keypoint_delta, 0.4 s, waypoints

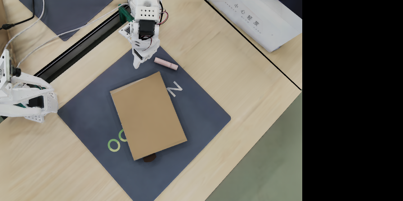R 6 540 226, 2 100 -2, 74 0 67, 41. Camera 616, 5 98 19, 100 -5 0

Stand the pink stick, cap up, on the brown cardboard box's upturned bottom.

R554512512520502499481500511
